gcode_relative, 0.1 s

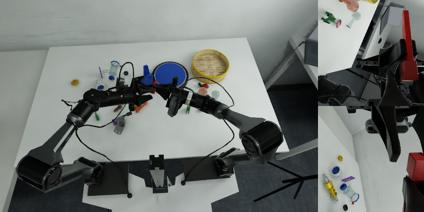R 275 -6 283, 40 91 5, 37 -21 90, 7. L 241 18 298, 28 -90 -34, 38 -23 90, 29. Camera -144 -4 924, 46 -1 -89, -6 -100 -1

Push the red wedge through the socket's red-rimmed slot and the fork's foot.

T1 G91 G1 X0.0 Y0.0 Z0.0 A0.0 B0.0 C0.0 S0.0
T2 G91 G1 X0.4 Y0.2 Z0.3 A0.0 B0.0 C0.0 S29.6
